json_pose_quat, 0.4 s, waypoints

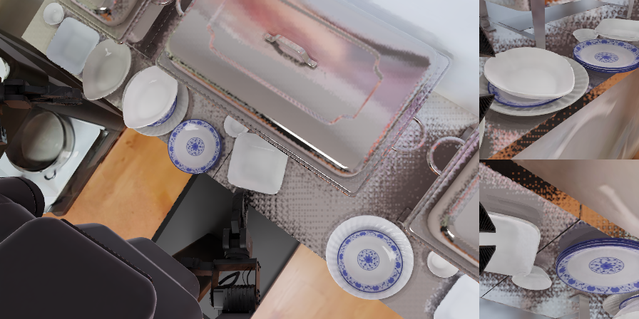R 183 -19 75, 62 51 -59, 44 40 80, 13. L 143 478 130, 53 -65 -54, -37 40 -84, 37. Camera 299 -114 862, -6 18 -98, 57 -80 -18
{"right": {"position": [0.183, -0.019, 0.075], "rotation": [0.200, 0.371, 0.812, 0.404], "gripper": 0.013}, "left": {"position": [0.143, 0.478, 0.130], "rotation": [0.153, -0.307, 0.823, -0.453], "gripper": 0.037}}

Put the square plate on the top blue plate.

{"right": {"position": [0.177, -0.057, 0.054], "rotation": [0.224, 0.443, 0.773, 0.395], "gripper": 0.014}, "left": {"gripper": 0.038}}
